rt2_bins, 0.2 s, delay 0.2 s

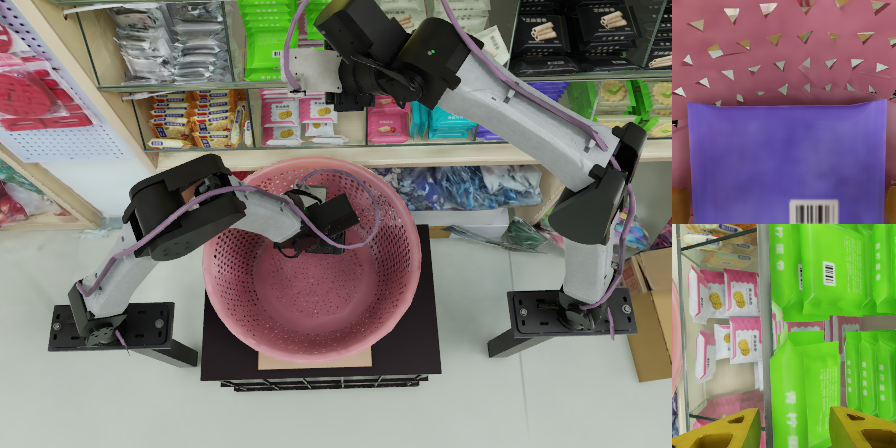R 312 3 292, 53 41 -75, 82 -1 57, 30. L 194 56 -101, 30 -4 -95, -9 -100 1, 85. Camera -173 -3 979, 34 1 -94, -3 -100 -2

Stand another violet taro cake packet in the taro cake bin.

0 128 128 128 128 128 128 171 128 128 128 128 128 129 51
